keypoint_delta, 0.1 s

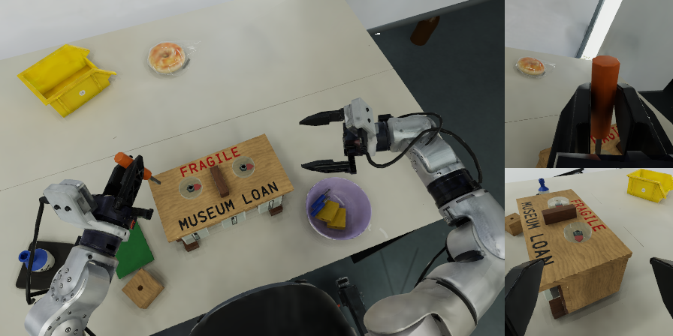R 96 504 280, -97 24 2, 2 0 100, 82. L -178 442 213, 23 -3 97, 89 -39 -22, 15. Camera 688, 0 91 42, 100 0 0

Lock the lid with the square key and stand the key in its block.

R500500500500501495500500504 L539491544483523505512516496
